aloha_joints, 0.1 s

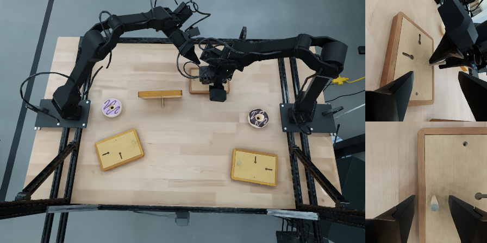R joints -20 104 64 -36 -5 -21, 121 -110 45, 0 26 -97, 100 0 0, 38. L joints 39 142 116 -42 61 3, 209 -50 93, -58 -68 -46, -60 -2 80, 51. Camera -299 -6 884, 30 1 -95, 2 -100 -1
[0.687, 2.476, 2.018, -0.736, 1.066, 0.049, 0.64, -0.345, 1.810, 1.122, -0.629, -0.089, -0.362, 0.47]

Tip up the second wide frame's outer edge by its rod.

[0.693, 2.499, 2.057, -0.764, 1.085, 0.071, 0.65, -0.342, 1.821, 1.134, -0.629, -0.090, -0.357, 0.48]
